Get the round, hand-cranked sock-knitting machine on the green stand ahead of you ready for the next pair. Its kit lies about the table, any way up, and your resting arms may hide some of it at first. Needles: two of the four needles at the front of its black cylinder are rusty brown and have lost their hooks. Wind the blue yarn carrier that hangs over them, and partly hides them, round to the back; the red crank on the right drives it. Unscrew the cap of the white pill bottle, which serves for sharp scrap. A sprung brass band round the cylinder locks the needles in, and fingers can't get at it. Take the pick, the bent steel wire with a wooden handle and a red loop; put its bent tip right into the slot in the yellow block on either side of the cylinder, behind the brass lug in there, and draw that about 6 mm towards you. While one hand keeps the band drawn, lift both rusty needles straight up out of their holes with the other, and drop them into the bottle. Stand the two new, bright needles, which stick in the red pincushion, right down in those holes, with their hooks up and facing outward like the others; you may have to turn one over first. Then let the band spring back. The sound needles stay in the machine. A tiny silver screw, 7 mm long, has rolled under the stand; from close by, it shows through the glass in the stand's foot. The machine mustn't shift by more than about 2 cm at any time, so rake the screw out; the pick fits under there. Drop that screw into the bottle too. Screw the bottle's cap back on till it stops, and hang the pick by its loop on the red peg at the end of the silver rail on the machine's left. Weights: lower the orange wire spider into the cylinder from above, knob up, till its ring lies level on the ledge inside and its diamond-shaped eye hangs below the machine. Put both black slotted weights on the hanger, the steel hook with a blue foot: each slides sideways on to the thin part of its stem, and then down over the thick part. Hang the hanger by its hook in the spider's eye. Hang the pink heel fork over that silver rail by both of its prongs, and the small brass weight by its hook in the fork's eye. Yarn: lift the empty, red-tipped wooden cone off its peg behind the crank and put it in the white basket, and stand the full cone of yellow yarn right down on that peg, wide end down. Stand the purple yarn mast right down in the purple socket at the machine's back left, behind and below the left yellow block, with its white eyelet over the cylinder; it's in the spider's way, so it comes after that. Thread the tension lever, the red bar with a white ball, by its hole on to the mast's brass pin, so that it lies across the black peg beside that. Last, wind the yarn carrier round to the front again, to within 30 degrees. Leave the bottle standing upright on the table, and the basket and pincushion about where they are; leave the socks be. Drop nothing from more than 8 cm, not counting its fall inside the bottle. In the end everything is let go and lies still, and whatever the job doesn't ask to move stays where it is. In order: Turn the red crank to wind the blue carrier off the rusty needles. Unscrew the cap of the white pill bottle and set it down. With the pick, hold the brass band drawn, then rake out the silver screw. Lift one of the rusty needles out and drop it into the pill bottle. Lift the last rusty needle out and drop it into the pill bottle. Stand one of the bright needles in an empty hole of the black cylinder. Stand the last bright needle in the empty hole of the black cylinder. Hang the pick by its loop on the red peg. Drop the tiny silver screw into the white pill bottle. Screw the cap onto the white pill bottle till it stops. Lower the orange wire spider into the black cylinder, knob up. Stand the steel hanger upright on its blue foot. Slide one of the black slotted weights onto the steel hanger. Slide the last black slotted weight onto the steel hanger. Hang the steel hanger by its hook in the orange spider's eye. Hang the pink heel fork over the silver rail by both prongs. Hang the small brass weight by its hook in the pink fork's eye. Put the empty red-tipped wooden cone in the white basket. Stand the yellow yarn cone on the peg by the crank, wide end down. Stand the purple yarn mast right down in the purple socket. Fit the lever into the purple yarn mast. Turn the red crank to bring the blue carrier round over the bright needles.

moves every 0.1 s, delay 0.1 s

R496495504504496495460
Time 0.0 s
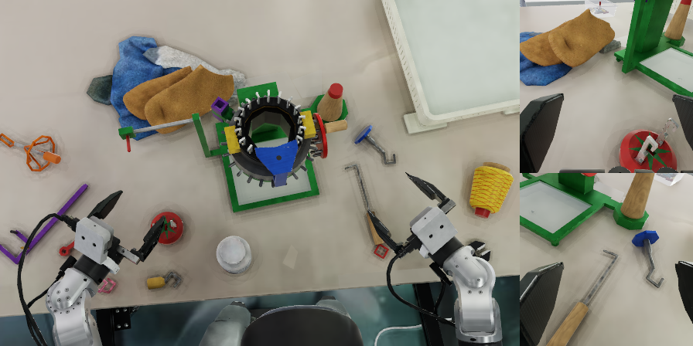C574 R554710301443529576574479564082e581699222 L455710298551519584586491449082e448701216

R493491509507492490460
R490488512510490486468
R490488511510489485487
R490489511510489485500
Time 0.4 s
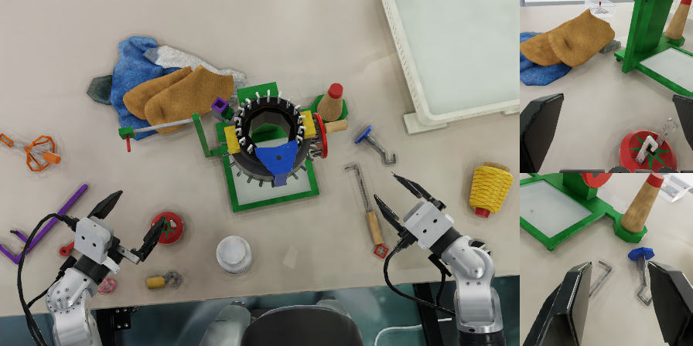C574 R551706305438529573563462568037e582699226 L455710298551519584586491449082e448701216

R491488512510489485500
R491489512509490485500
R491489511509490485500
R491489511510489485500
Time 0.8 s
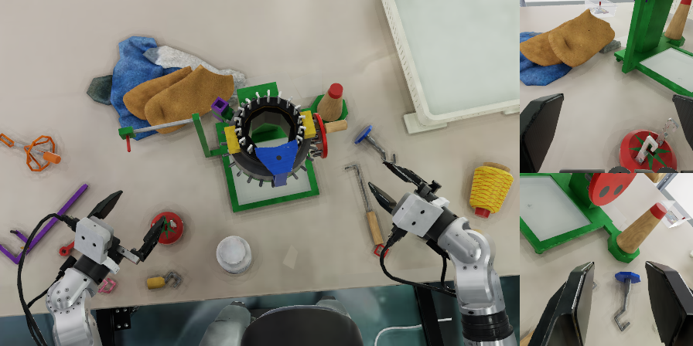C574 R547702309434531568546444569037e584696233 L455710298551519584586491449082e448701216

R491488512510489486500
R491488512510489485500
R492489512510490485500
R492489512510490485500
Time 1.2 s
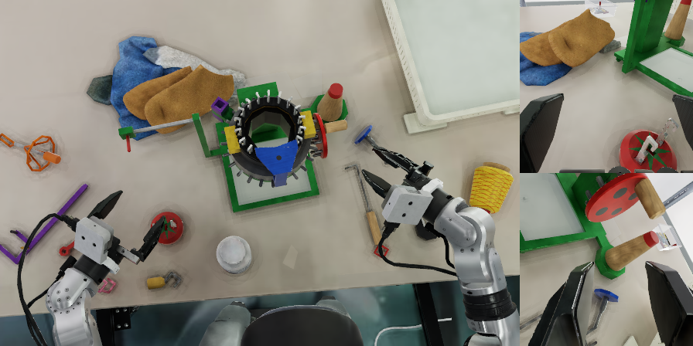C574 R543697313430534563525429566037e585694241 L455710298551519584586491449082e448701216

R492488512510490485500
R493488513510490485500
R493488513510490485500
R493489513510490485500
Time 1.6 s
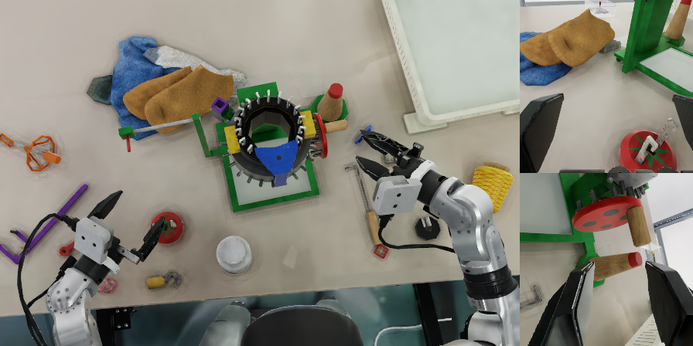C574 R539693317428538559504418557037e585690248 L455710298551519584586491449082e448701216

R493488513510490485500
R497493509506494490500
R501497504503498495500
R502498501
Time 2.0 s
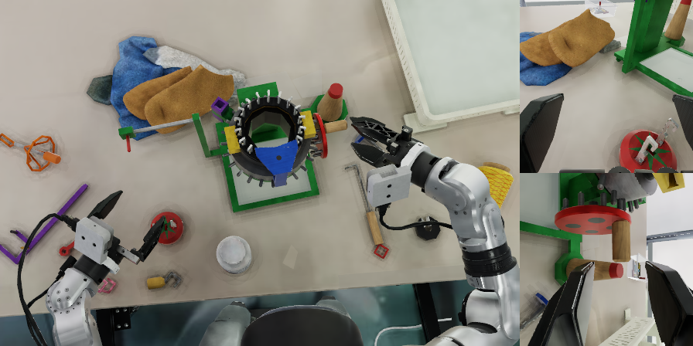C574 R537691320428542555488414550037e584687254 L455710298551519584586491449082e448701216

R502496502
R502495502
R502495502
R502495502
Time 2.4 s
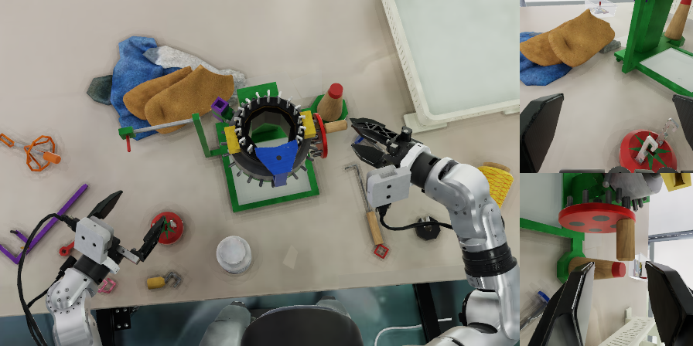C574 R537691320429543555488414550037e584687254 L455710298551519584586491449082e448701216

R501496502
R501496501
R500498501
R500498500
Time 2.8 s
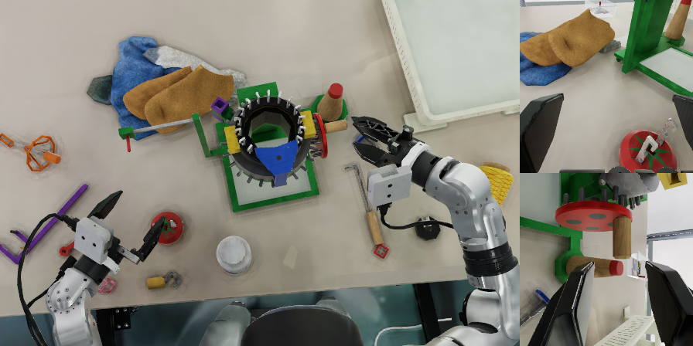C574 R538690320429542556488414549037e584687254 L455710298551519584586491449082e448701216

hold
hold
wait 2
R493503504
R488504507
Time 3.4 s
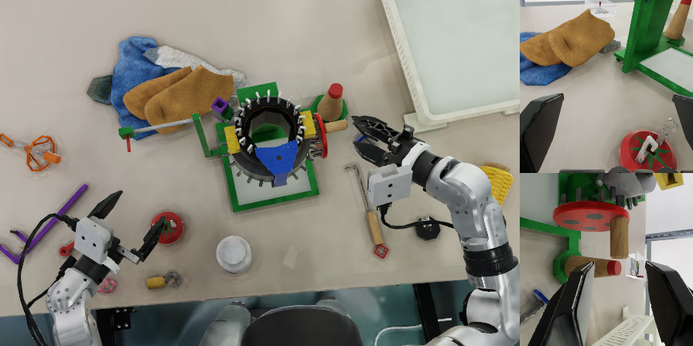C574 R537690320429542556488413549037e584687254 L455710298551519584586491449082e448701216

R489506507
R492509507499500500500
R492508507
R492507506
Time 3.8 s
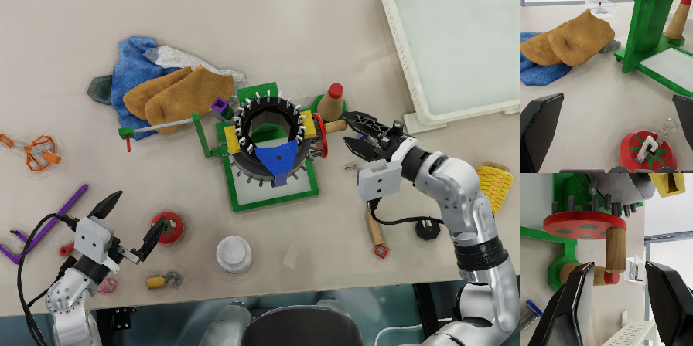C574 R534691323428541556489413549037e582688256 L455710298551519584586491449082e448701216

R494505504
R495505504
R494505505
R493506505
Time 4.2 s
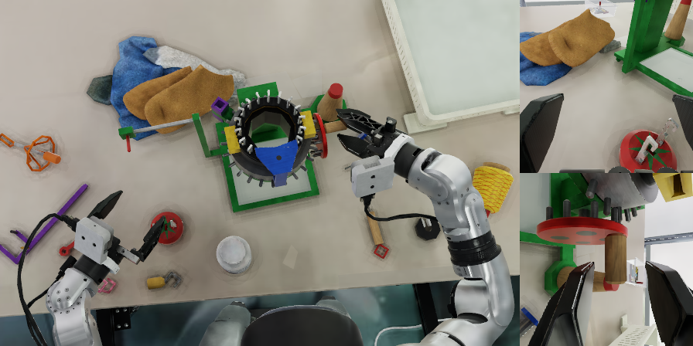C574 R532692324428541556489413548037e581689258 L455710298551519584586491449082e448701216

R494506505
R496505503
R498503502
R498502501
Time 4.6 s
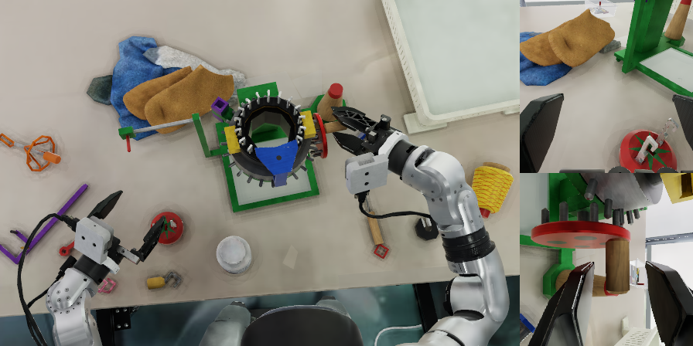C574 R531693325428541556489413549037e580689259 L455710298551519584586491449082e448701216

R498502500
R498502500
R498502500
R498502500
R499501500
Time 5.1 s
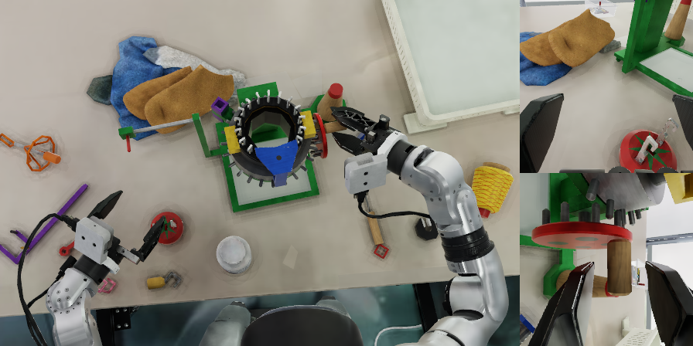C574 R530694325428541556488414549037e579689259 L455710298551519584586491449082e448701216

hold
hold
hold
R500500500500500500464
R500500500500500500464
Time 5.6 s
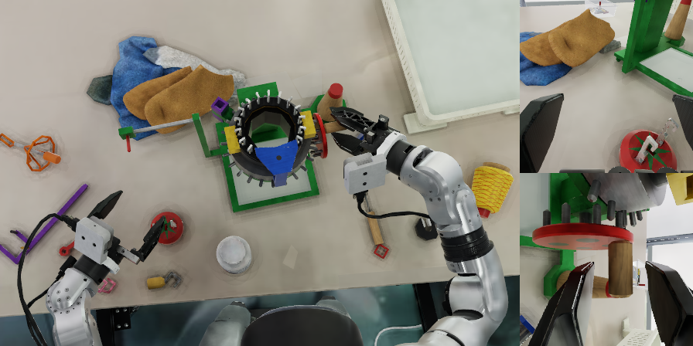C574 R530694325428541556488413549021e579689259 L455710298551519584586491449082e448701216

R500500500500500500479
R500500500500500500485
R500500500500500500485
R500500500500500500485
R500500498
R501500495
R502502489
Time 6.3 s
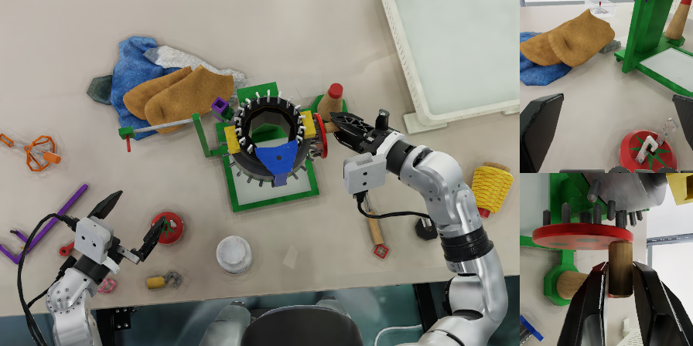C574 R530694325428541556489413549016e580690258 L455710298551519584586491449082e448701216

R503504484
R503508483
R502511485
R502514488
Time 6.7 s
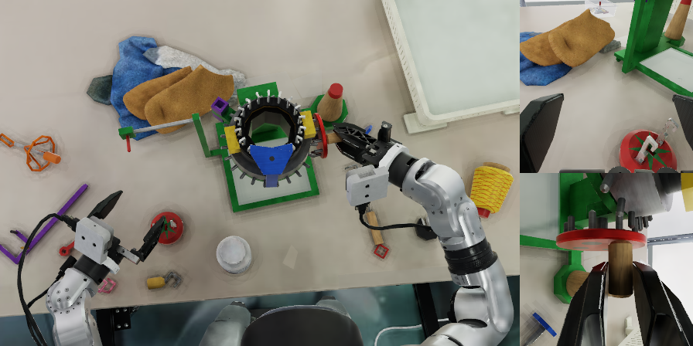C574 R531696320428541556489413548016e581691254 L455710298551519584586491449082e448701216

R502517491
R501519495
R500521498
R499522502
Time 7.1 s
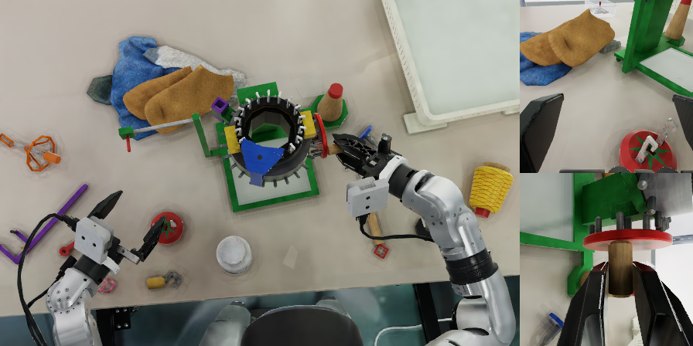C574 R532701318428541556489413548016e582693252 L455710298551519584586491449082e448701216

R499521506
R498515510
R498513513
R498509515
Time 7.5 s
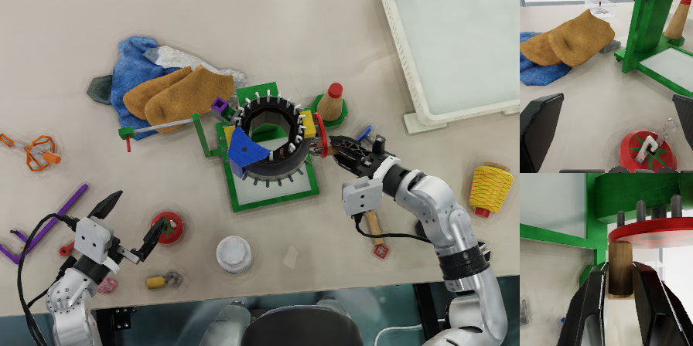C574 R531707321428542556488414549016e580694253 L455710298551519584586491449082e448701216

R497506516
R497502517
R497499517
R498494515
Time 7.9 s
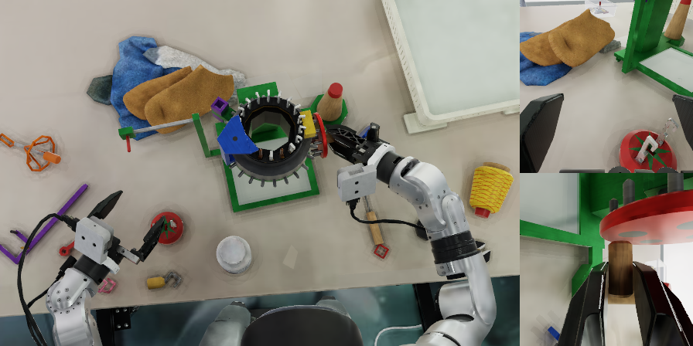C574 R529708328428542556488414549016e576693258 L455710298551519584586491449082e448701216

R498492514
R498488511
R499486509
R499485504
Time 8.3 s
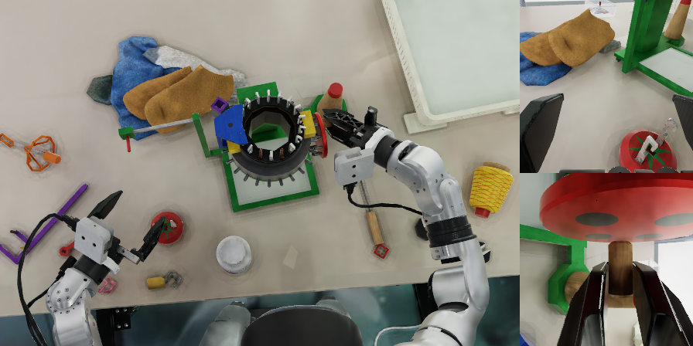C574 R528704332428541556488413548016e574691263 L455710298551519584586491449082e448701216

R500483502
R500481499
R501477496
R502479491
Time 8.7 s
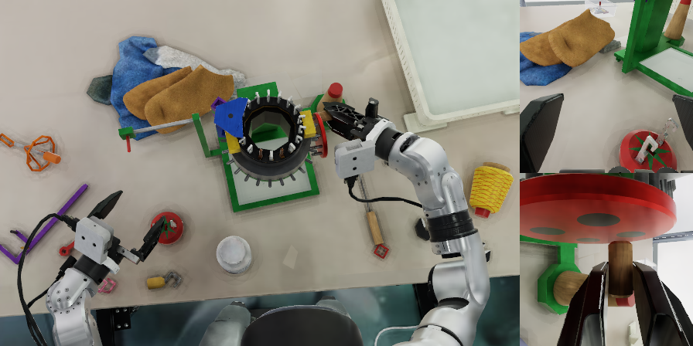C574 R528699333429542556488414549016e575690264 L455710298551519584586491449082e448701216

R502482487
R503486484
R503490482
R503495481
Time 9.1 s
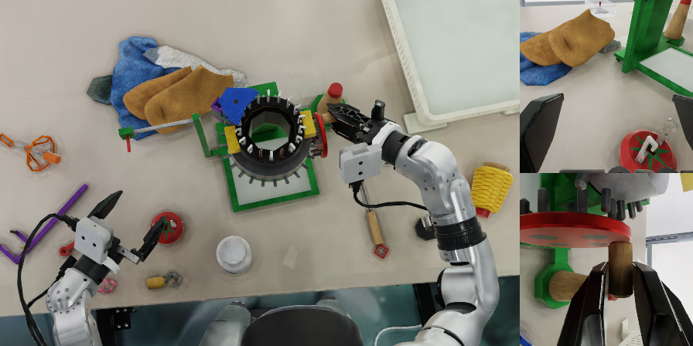C574 R529694328428541557488413548016e577689261 L455710298551519584586491449082e448701216

R503498480
R503502481
R503505483
R502505488
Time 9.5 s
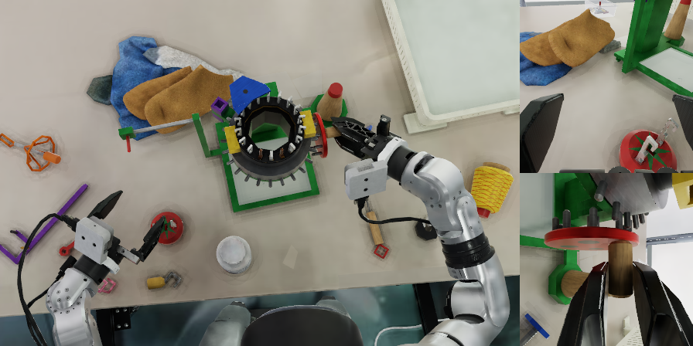C574 R531694322428541557489413548016e580690257 L455710298551519584586491449082e448701216

R501506491
R501507492
R501508492
R501507493
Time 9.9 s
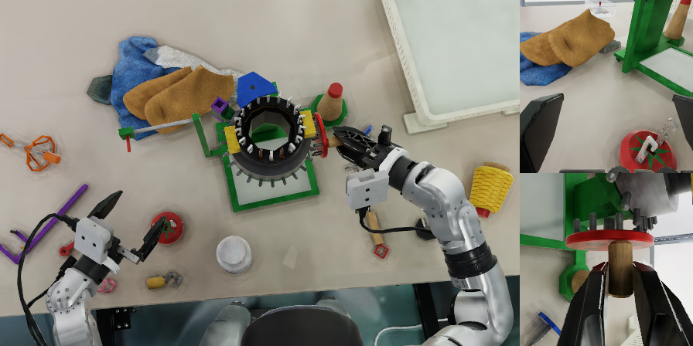C574 R531697320428541556489413549016e582691254 L455710298551519584586491449082e448701216

R501508495
R501508496
R501508497
R500507497
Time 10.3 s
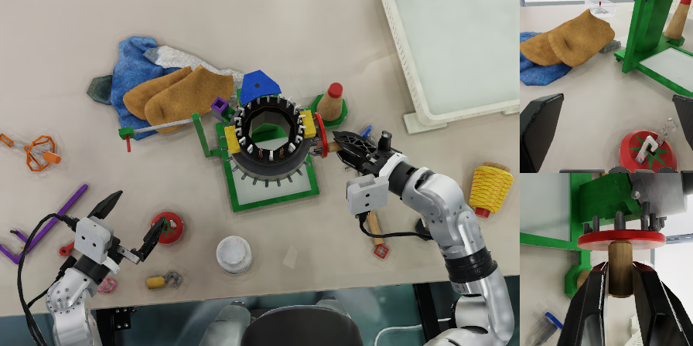C574 R531698319428540557489413548016e582692252 L455710298551519584586491449082e448701216

R500506497
R500505498
R500504498
R500504498
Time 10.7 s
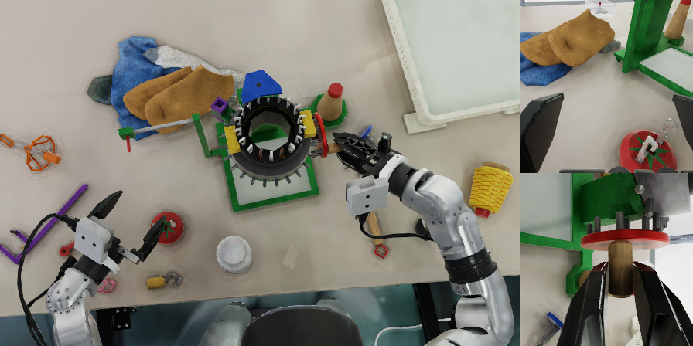C574 R531699319428540557489413548016e582692252 L455710298551519584586491449082e448701216

R500504498
R500504498
R500503499
hold
hold
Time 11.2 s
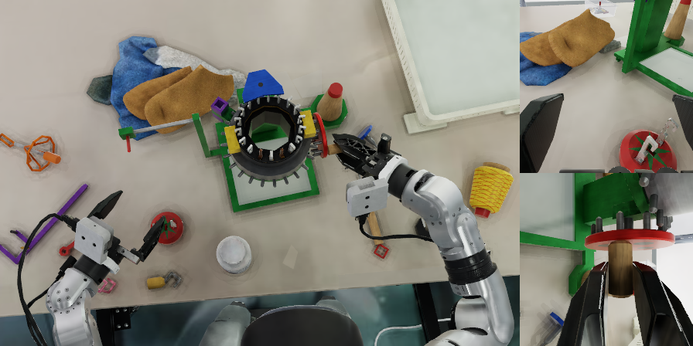C574 R531699318428541556489413548016e582693252 L455710298551519584586491449082e448701216

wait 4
R500500499500500500540
R500500500500500500540
R500499500500500500532
R500497501500500500512
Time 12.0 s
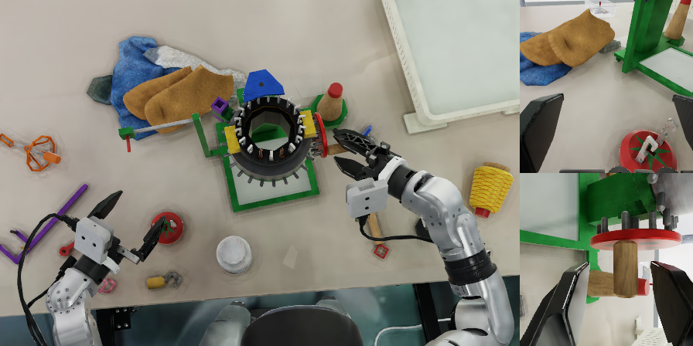C574 R532700318428542556488414549054e582692251 L455710298551519584586491449082e448701216

R508492494 L511497490501505501500
R517488486 L522494479501511502500
R518486485 L525492478502512502500
R504478484498498498500 L527494477503513501500
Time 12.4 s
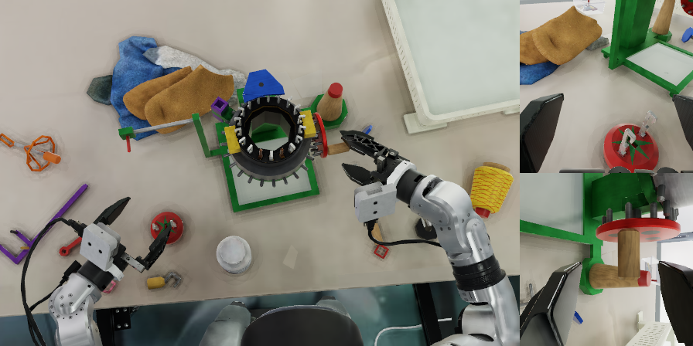C574 R536699315429543556487415550055e585690249 L461710292558520579581493442082e449700213

R493472483494497494500 L529498475503513501500
R490476484493498493500 L526501477502512501500
R485480485491498492500 L526506478502513503500
R482482485489498490500 L528510476502513503500
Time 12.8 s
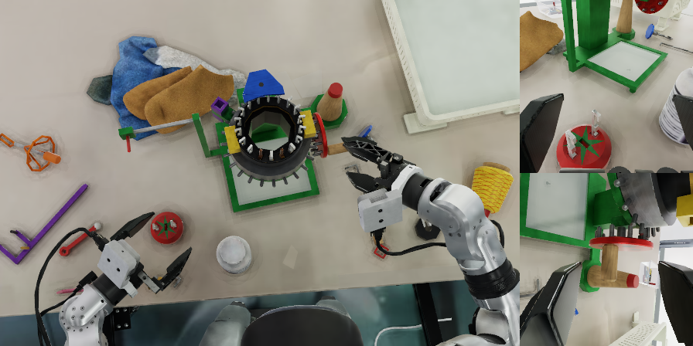C574 R533690309431552550478419554055e587685251 L470709285569518570572495431082e451700208

R482486486489498490500 L526511476502512502500
R483493485487499489500 L526514476502512502500
R482494486486500488500 L527518476502513502500
R484495487488500489500 L525519478501512502500
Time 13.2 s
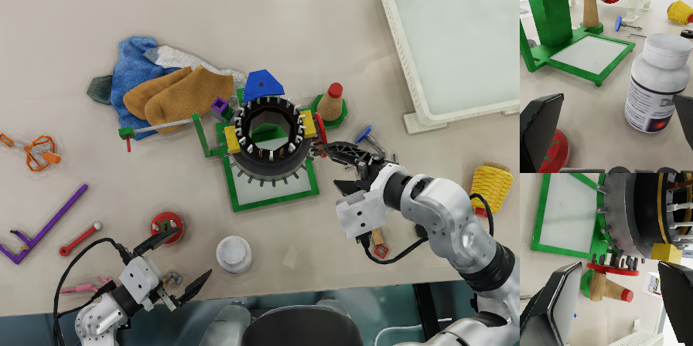C574 R525682304437566542464428559055e584676260 L479714278578518560561499421082e453700205

R482497486486500487500 L515513486500508502500
R478497484483500485500 L507507493500504501500
R476497483483501483500e470455529 L503504496
R479503484481504482500e468455522 L502502497
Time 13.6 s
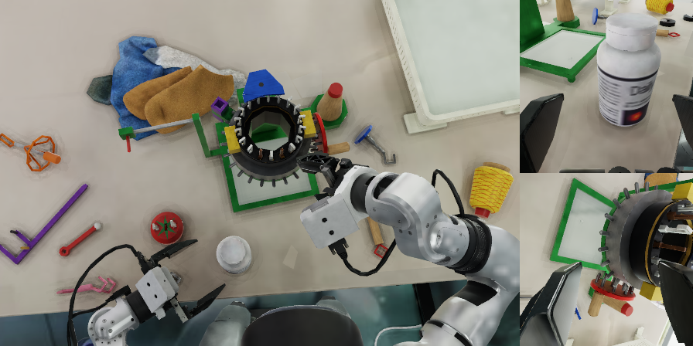C574 R516677297449580531450443565055e575665271 L483717275581519555556501417082e455700204

R480510484480504481500 L502502498
R478513485480504482500 L502502498
R478517486483504482500 L501501498
R477519486486504482500
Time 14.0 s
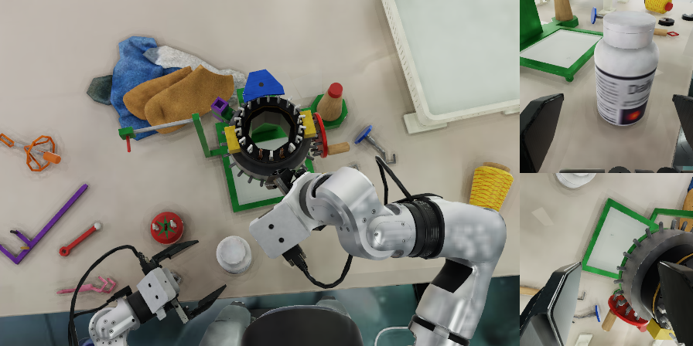C574 R507680290470594514439470573055e561653277 L483717274582519554555501417082e455700204

R485515491490504488500
R485517493493503490500
R481521491494501491500
R477522488495498490500e465493499
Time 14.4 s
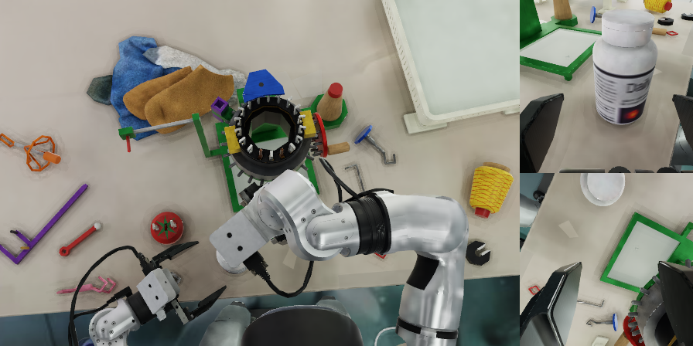C574 R500688283486599502433489574055e549649278 L483717274582520554555500417082e455700204

R486514495497501493500e478490496
R490514497497501495500
R490516497498501497500
R489515497499500497500
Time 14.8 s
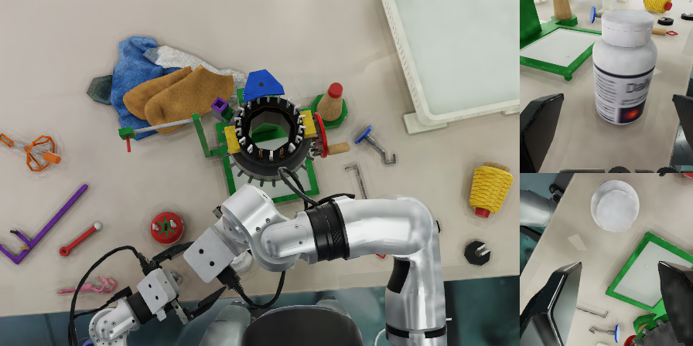C574 R496694280494600499431497572055e540648277 L483717274582520554555500417082e455700204

R492512499e487497497
R493510501500502498500e490494496
R495508500
R494507501500501499500
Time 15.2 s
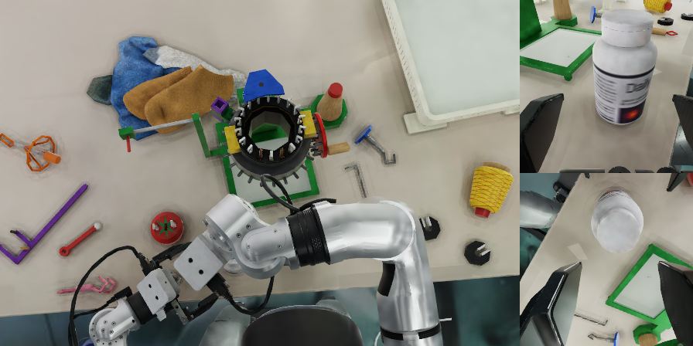C574 R494698278498600498431500572055e536648277 L483717274582520554555500417082e455700204

R495505502
R495505502501501499500
R495505501
R496504502
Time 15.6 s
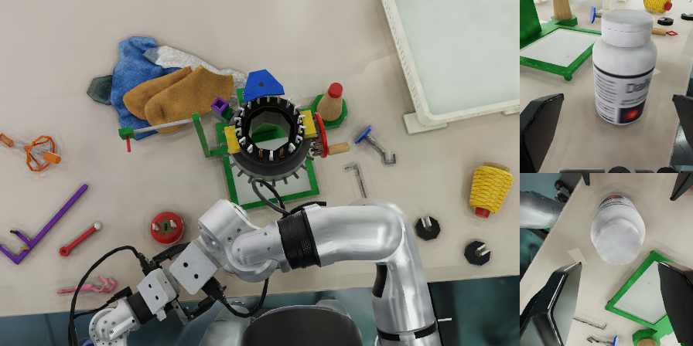C574 R492701277500600498430502571055e534649276 L483717274582520554555500417082e455700204

R497501503e497495497
R498500504e499494497
R499499503
R499499504
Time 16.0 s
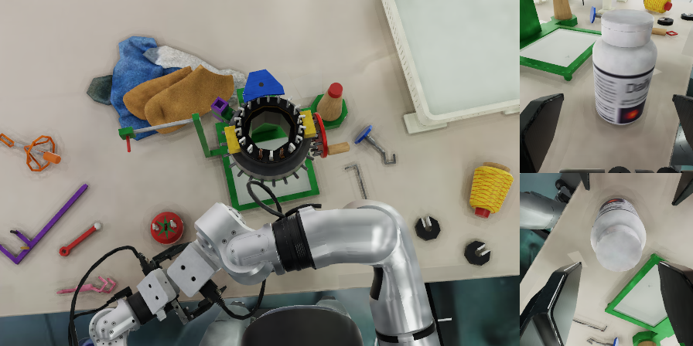C574 R492702277500600498430502571055e533648276 L483717274582520554555500417082e455700204

R499498505
R499498503
R499498502
R499499502
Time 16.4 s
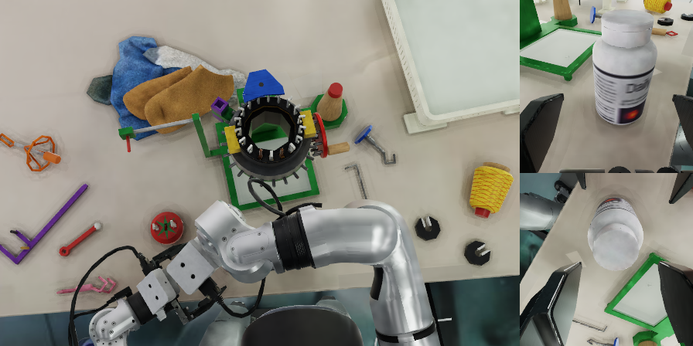C574 R491701278500600499431501572055e533648276 L483717274582520554555500417082e455700204

hold
hold
hold
hold
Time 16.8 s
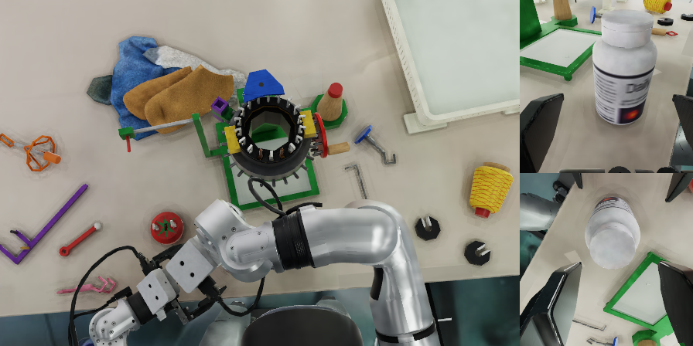C574 R491701278499600499431500573055e533648276 L483717274582520554555500417082e456701204

R501507498 L509502502
R502514496 L518505504
R502513495 L516506503499500501500
R502511496 L514506504
R501509498 L513505506
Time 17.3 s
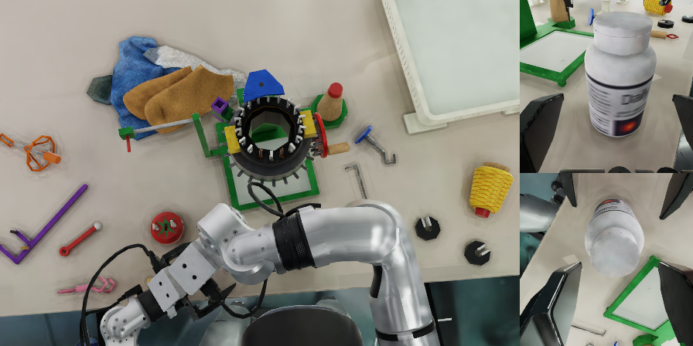C574 R492704278499600500431499572055e533650276 L488718275581519555556500417082e457702205

R501510498 L514505507
R500507497 L510504504
R500506497 L508504503
R500506498 L508504503
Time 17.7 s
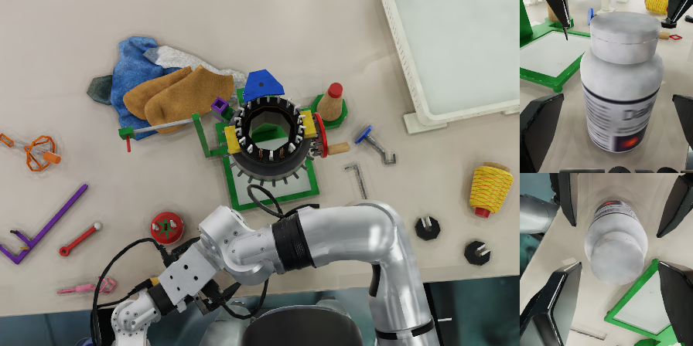C574 R492706277499600499431500572055e533651277 L491719278581519555556500417082e458703207

R501507498 L509504504
R500506498 L509504504
R500506498 L509504504
R500505498 L508504503
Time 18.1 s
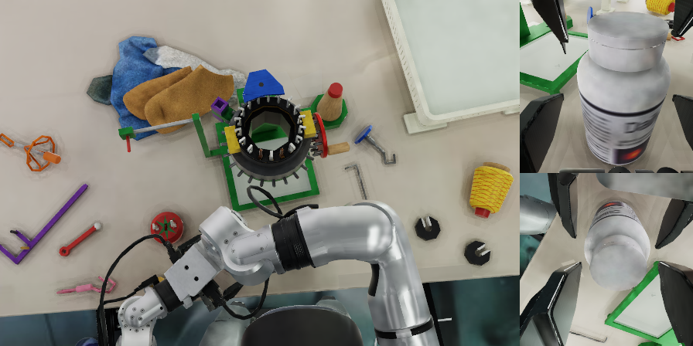C574 R492708277499600499431500572055e532652277 L493720279581519555556500417082e458704208

R500504498 L505503502
R500503498 L503502500
R500502498 L502502500
R500502498 L502502500
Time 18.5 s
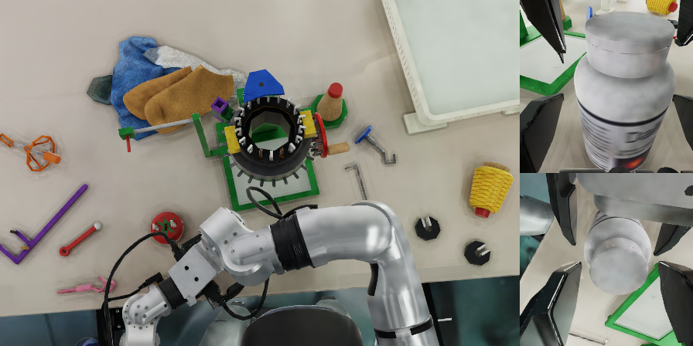C574 R492709277499600499431500573055e532653277 L494720280581519555556500417082e459705208

R500502498 L502502500
hold
hold
hold
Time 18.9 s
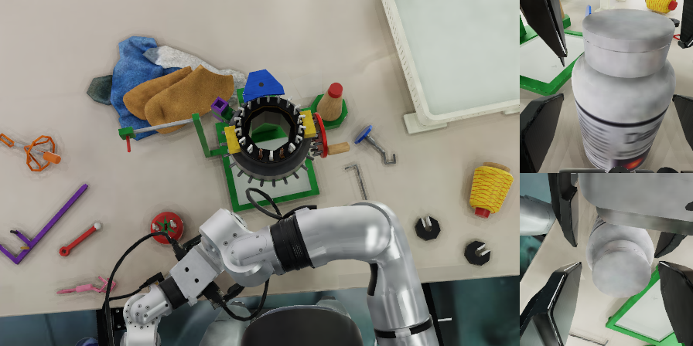C574 R492709277499600498431501572055e532653277 L495720280582520554555500417082e459705209

hold
R500500500500499500460 L500500500500500500460
R500500500500499500460 L500500500500500500460
R500500500500499499460 L500500500500500500460
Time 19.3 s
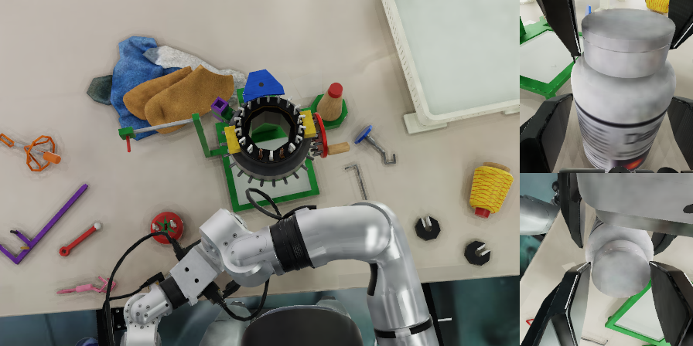C574 R492709277499600499431500572038e532653277 L495720280582520554555500417056e459705209

R500500500500500499463 L500500500500500500460
R500500501500500500463 L500500500500500500460
R500500501500500500463 L500500500500500500460
hold
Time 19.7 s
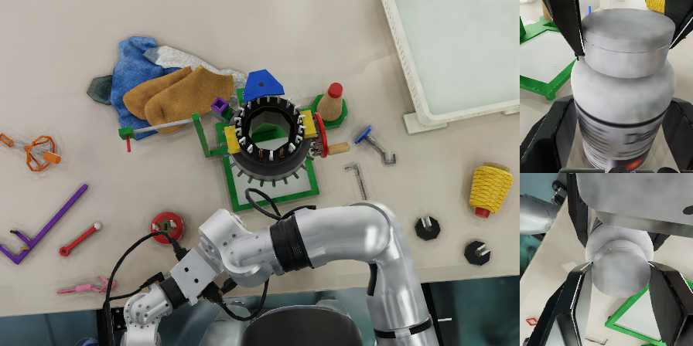C574 R492709277500600499431501572038e532653277 L495720280582520554555500417056e459705209

hold
hold
hold
R501500500500492500490
R501500500500484500490
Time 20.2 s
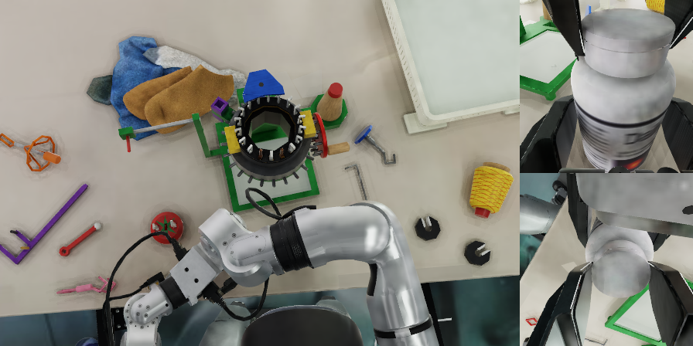C574 R492709277499600499429501571038e532653277 L495720280581520555556500417056e459705209

R500500500500478500490
R500500499500477499490
R500500499500477499490
R500500499500477500490
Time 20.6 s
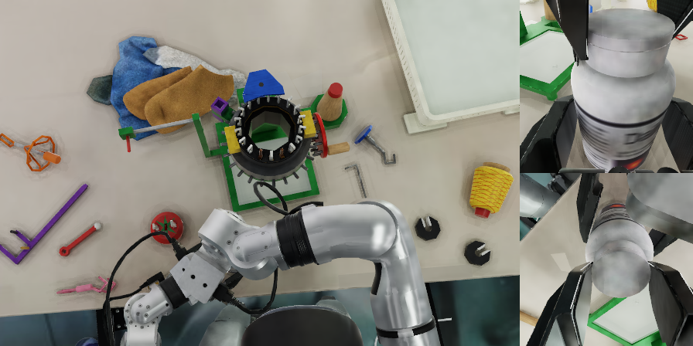C574 R492709277500600499413501550038e534652277 L495720280581520555556500417056e459705209

R500500499500476500490
R500500500500476500490
R500500500500477500490
R500500500500478500490
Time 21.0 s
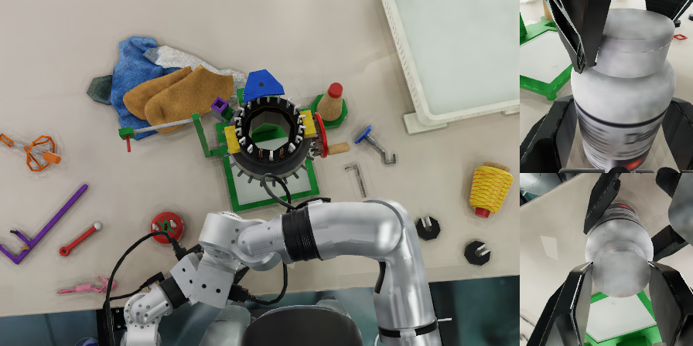C574 R492709277501600499403501523038e536652278 L495720280581520555556500417056e459705209

R500500500500478500490
R500500500499477500490
R500500500499477500490
R500500500499477500490e500497499
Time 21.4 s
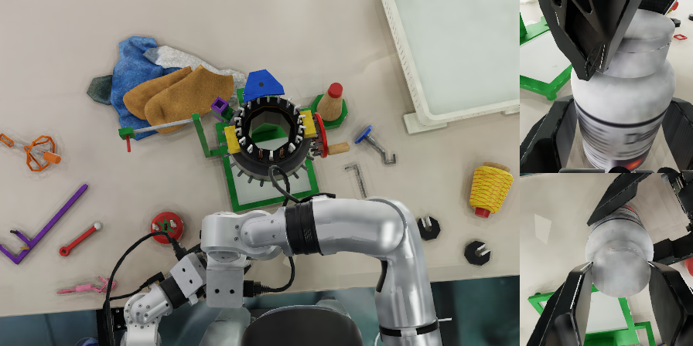C574 R492709277502600499400502495038e536652278 L495720280581520555556500417056e459705209

R500500500500478500490e499496499
R500500500500478500490
R500500500500478500490
R499500500500478500490
